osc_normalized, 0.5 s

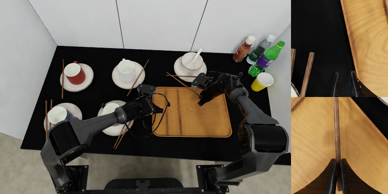R 354 -287 58, 20 14 -97, 74 -67 5, 5. L 293 -26 54, 33 -11 -94, -21 -98 4, 16. Camera -25 -16 832, 44 0 -90, 0 -100 0

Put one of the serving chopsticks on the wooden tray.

[-0.420, 0.151, -0.013, 0.025, 0.004, -0.554, 1.00, 0.248, 0.282, 0.053, 0.048, -0.002, -0.181, 0.68]
